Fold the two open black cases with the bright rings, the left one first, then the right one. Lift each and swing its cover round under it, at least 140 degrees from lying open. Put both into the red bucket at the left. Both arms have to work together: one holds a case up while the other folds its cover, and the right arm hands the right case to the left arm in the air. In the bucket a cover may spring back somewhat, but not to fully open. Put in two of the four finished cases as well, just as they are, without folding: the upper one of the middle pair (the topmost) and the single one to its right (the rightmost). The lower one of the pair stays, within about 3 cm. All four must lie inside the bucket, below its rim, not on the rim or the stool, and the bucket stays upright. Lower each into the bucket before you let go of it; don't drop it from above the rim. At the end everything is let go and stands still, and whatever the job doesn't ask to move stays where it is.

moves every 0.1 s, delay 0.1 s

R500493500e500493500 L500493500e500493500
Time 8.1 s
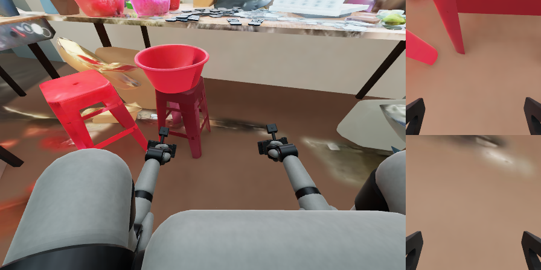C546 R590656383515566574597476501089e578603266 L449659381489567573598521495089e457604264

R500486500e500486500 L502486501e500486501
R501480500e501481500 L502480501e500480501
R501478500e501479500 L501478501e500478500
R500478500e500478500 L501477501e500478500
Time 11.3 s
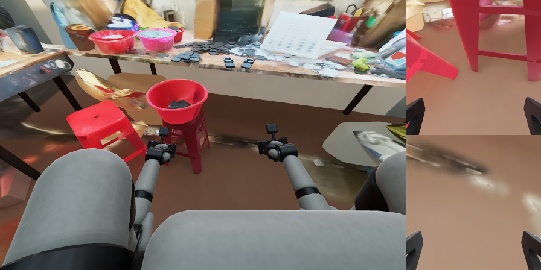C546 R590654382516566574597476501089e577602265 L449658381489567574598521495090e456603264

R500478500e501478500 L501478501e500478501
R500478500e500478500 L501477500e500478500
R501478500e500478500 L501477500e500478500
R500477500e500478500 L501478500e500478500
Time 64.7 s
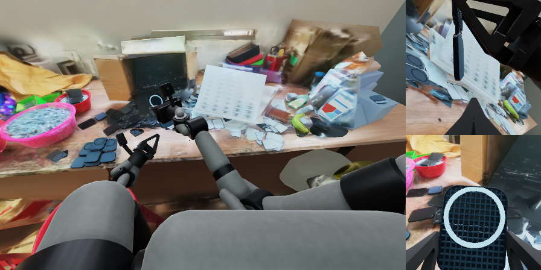C546 R453593385429517568570505571059e534594279 L457608357549481585553429454000e479611242

L517492533
L515492533
L503501525498501502500
L491508518498503502500
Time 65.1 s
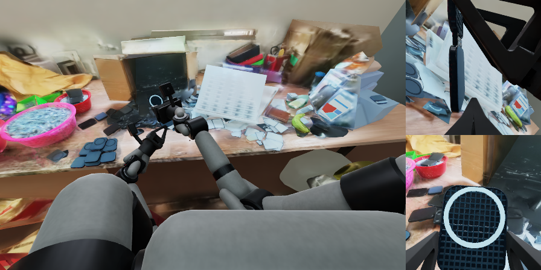C546 R453593385429517568570505571059e534594279 L463607369550481585553429453000e478610250

L482510517496506505500
L477509518494508506500
L477498520494510507500
L478492520494510508500
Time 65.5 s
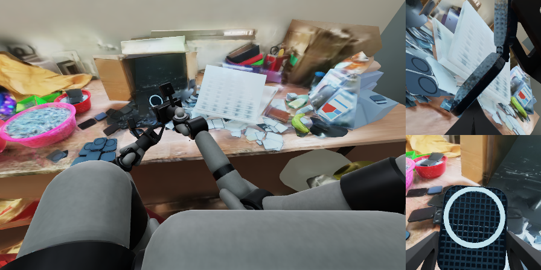C546 R453593385429518568570505571059e534594279 L457612377557490581552428454000e468607259

L479485518494509508500
L480480516494509507500
L485475513493510507500
L488472510493511508500
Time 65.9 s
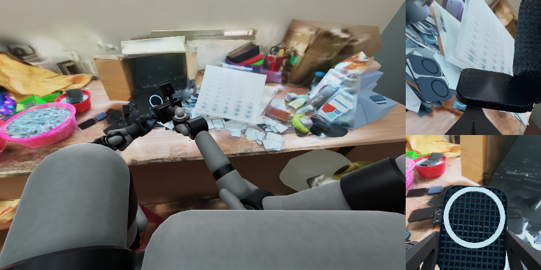C546 R453593385429517568570505571059e534594279 L450608384568503573553429454000e453598270

L494468507494511507500
L494467505493510507500
L488475497495508506500
L481482490497505504500
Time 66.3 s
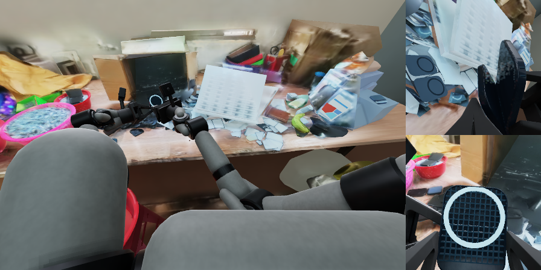C546 R453593385429517568570505571059e534594279 L447597387577516562553430453000e441587278

L478485487497504503540
L481484487496503502540
L490481492497503502536
L499479496499503501516
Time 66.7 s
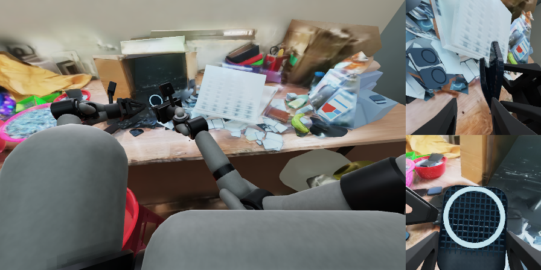C546 R453593385429517568570505571059e534594279 L440592383579523557554430454036e434581278

L509488503
L515496507
L515501508
L509500505
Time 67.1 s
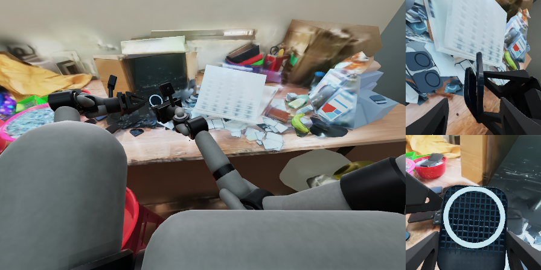C546 R453593385429517568570505571059e534594279 L443588384580523555553430452046e433578280

L505500504
L505501505
L507502505
L507502505
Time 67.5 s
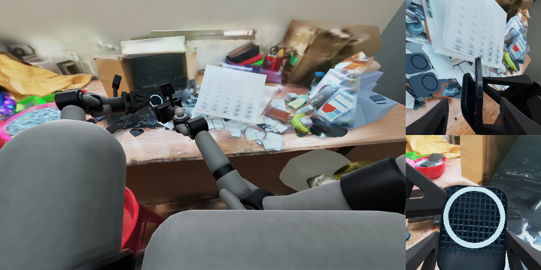C546 R453593385429517568570505571059e534594279 L445588386580523555553430452046e435579281

L506501505
L506500504
L505500504
L503500502
